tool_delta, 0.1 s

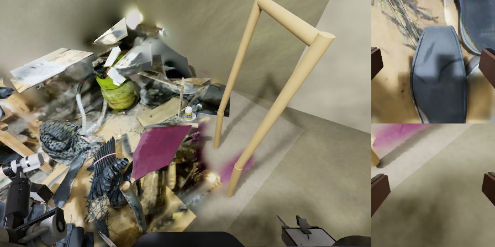R 409 797 184, 1 68 74, 100 0 -1, 74. L -715 928 285, -3 99 -15, -99 0 16, 73. Base. Camera 1024, -1 75 66, 100 1 0

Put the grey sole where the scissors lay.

R500500500500500500500 L499503499500500499501 B500500500
